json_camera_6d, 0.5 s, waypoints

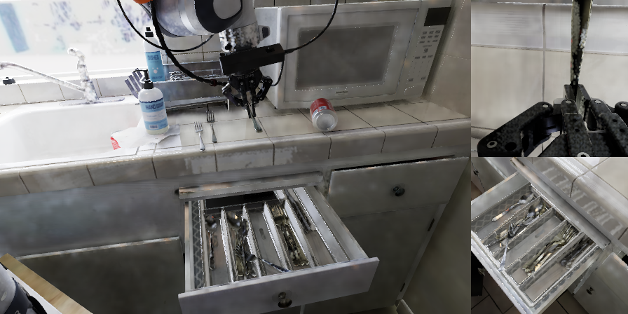R 42 -119 693, 19 80 57, -97 23 0, 10. Camera 311, -4 -86 -50
{"arm": {"position": [0.042, -0.119, 0.693], "rotation": [0.137, 0.558, -0.818, -0.972, 0.233, -0.004], "gripper": 0.010}}

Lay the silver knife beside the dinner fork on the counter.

{"arm": {"position": [0.019, -0.123, 0.750], "rotation": [0.135, 0.557, -0.820, -0.974, 0.228, -0.005], "gripper": 0.000}}
